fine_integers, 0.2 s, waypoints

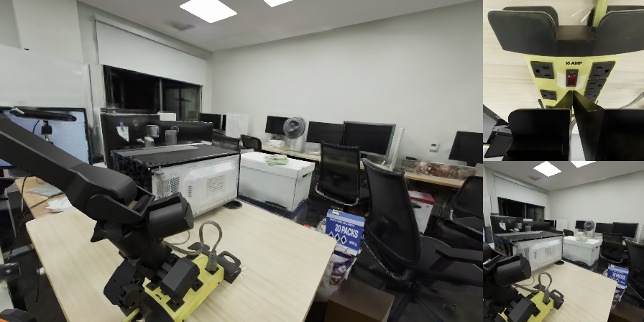R 350 -270 70, 45 1 -89, -5 100 -1, 0. Camera 138 -584 431, 80 55 -24, 58 -81 7
35011,-27006,6987,-656,26726,18,0

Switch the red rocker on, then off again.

34934,-26965,5849,-630,26733,24,0
